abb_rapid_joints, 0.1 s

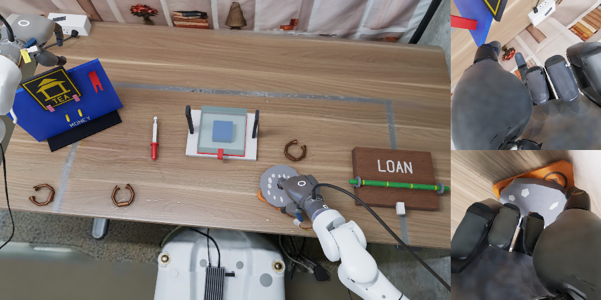R joints -81 -60 -15 -133 -48 -21 28, 388 -181 20, 0 1 -100, -100 0 0, 52, tips -65 -134 233, -65 -200 232, -28 -136 138, -7 -141 132, 7 -153 121. L joints 34 67 6 -107 37 7 -39, 647 419 338, 26 14 -96, 91 30 29, 27, tips -64 148 220, -64 185 220, -32 148 126, -15 158 120, 5 161 111. Camera 110 -17 1036, 39 2 -92, 5 -100 0
T_ROB_R: MoveAbsJ [-80.9,-59.5,-14.8,-133.3,-47.8,-20.9,27.9], vmax, fine, tool0;
T_ROB_R: g_MoveTo 52.4;
T_ROB_R: Set_thumb [-65.4,-133.9,232.8];
T_ROB_R: Set_index [-65.4,-200.5,232.4];
T_ROB_R: Set_middle [-28.2,-136.3,137.7];
T_ROB_R: Set_ring [-6.8,-140.8,132.4];
T_ROB_R: Set_little [6.8,-152.6,120.7];
T_ROB_L: MoveAbsJ [34.4,66.8,6.4,-106.6,36.6,7.1,-39.0], vmax, fine, tool0;
T_ROB_L: g_MoveTo 27.2;
T_ROB_L: Set_thumb [-63.8,148.4,220.4];
T_ROB_L: Set_index [-63.9,185.2,220.0];
T_ROB_L: Set_middle [-31.8,148.4,125.7];
T_ROB_L: Set_ring [-15.4,157.6,120.1];
T_ROB_L: Set_little [4.8,161.5,111.0];

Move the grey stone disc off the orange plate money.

T_ROB_R: MoveAbsJ [-80.4,-59.4,-15.4,-133.3,-48.5,-21.2,28.3], vmax, fine, tool0;
T_ROB_R: g_MoveTo 7.0;
T_ROB_R: Set_thumb [-65.7,-133.4,232.9];
T_ROB_L: MoveAbsJ [27.7,64.2,14.5,-106.9,41.6,-1.4,-34.5], vmax, fine, tool0;
T_ROB_L: g_MoveTo 30.3;
T_ROB_L: Set_index [-63.5,184.4,219.8];
